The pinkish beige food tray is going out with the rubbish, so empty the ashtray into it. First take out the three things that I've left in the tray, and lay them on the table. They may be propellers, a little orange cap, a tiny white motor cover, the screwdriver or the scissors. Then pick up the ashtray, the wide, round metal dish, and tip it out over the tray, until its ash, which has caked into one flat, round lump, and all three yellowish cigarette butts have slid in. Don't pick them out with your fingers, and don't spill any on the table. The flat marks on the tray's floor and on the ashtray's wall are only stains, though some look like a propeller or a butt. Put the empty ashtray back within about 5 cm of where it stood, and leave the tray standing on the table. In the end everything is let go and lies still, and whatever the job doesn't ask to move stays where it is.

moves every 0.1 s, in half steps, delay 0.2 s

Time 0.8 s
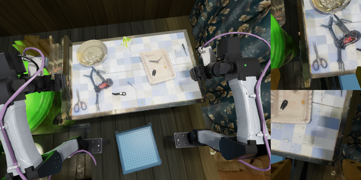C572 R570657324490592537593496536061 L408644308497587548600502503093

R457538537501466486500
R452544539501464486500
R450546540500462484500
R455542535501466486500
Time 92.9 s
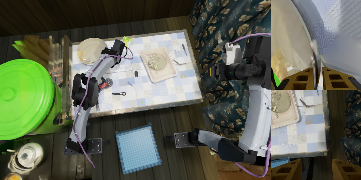C572 R585643317497590544600500506034 L444713373448573543560568457011

L493512484491500504500
L493512484491500504500
L493512484491500504500
L500488482491500504500
L507464479493500503500
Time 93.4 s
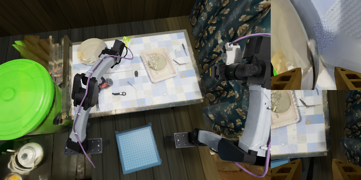C572 R585643317497590544600500506034 L444713373448573543560568457038

L522442474
L539420474
L547394474509500498532
L552374471511500498532
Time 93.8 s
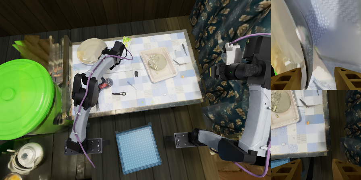C572 R585643317497590544600500506034 L443714369445575537558566453038

L539346462513500497517
L522352474515498497500
L511332468517498496500
L509336469517498498500
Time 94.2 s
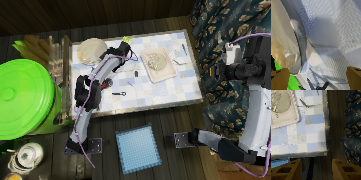C572 R585643317497590544600500506034 L450708363445576535557565450069

L511338459515498497500
L513368470513500497500
L509396477513500497500
L503422484511500498500
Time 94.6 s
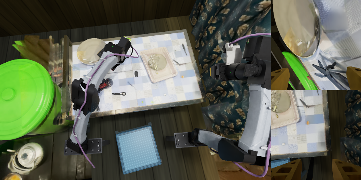C572 R585643317497590544600500506034 L451693360446575537558566452069

L502432490511500498500
L504432493513500497500
L505432497515500497500
L507432497515500497500
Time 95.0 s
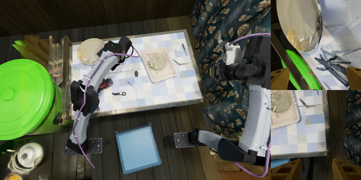C572 R585643317497590544600500506034 L451690358445576536558565451069

L507432497515500497500
L507432497515500495500
L506434499515500495500
L506434499515500495500
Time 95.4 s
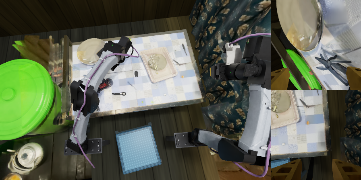C572 R585643317497590544600500506034 L451690358445575535558565451069

L506434499515500495500
L506434499515500495500
L506434499515500495500
L506434499515500495500
L506438499515502497500
L505448497513502499500
L502470498506500499500
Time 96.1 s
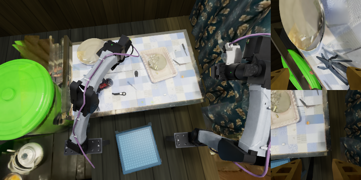C572 R585643317497590544600500506034 L451688358445575536558566452069

L502492500
hold
L500510500
L500514500
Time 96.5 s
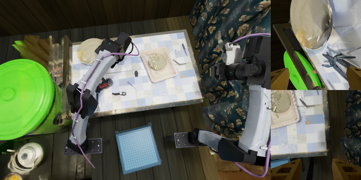C572 R585643317497590544600500506034 L452680358447574541559567456069

L500516500
L500516500
L500516500
L500516500
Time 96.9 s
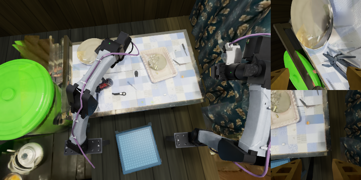C572 R585643317497590544600500506034 L452680358447574541559567456069

L500516500
L500514500
L500514500
L500514500
